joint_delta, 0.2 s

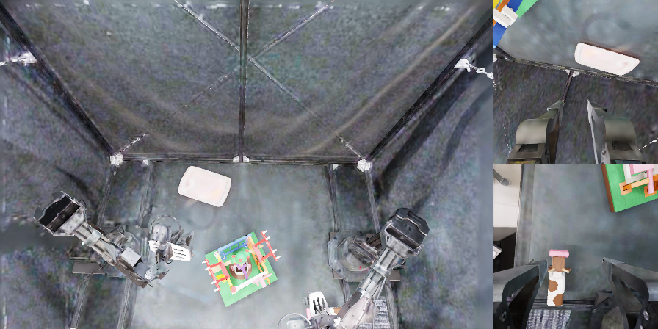R joints 52 -8 17 -15 79 43, -213 -233 196, 13 20 -97, 97 17 17, 59. L joints -32 -17 38 57 85 -131, 34 184 232, 75 -36 -55, 23 93 -28, 30. Camera -197 -1 1249, 44 -2 -90, 2 -100 3

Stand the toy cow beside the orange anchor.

R601476568453485631501 L500500500500500500501
